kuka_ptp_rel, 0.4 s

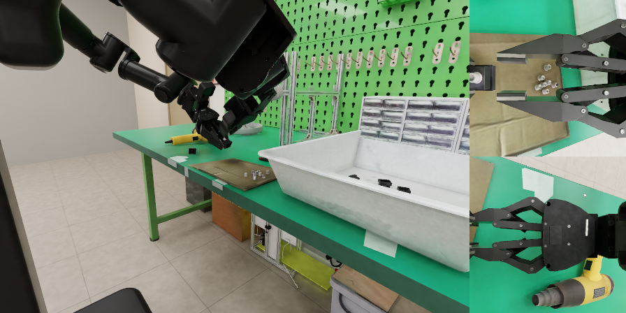R joints -33 -40 53 -97 -12 19 51, 459 -37 123, 9 76 -64, 99 3 17, 23. L joints -56 37 -90 -83 35 6 -29, 467 -5 72, 12 -77 -63, -99 -2 -17, 20. Camera -11 -660 255, 60 75 -27, 78 -63 0

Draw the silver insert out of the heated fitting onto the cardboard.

R: PTP_REL {A1 0.02, A2 3.08, A3 1.19, A4 3.85, A5 1.40, A6 -2.12, A7 -0.77}
R: GRIP(15.8)
L: GRIP(0.0)
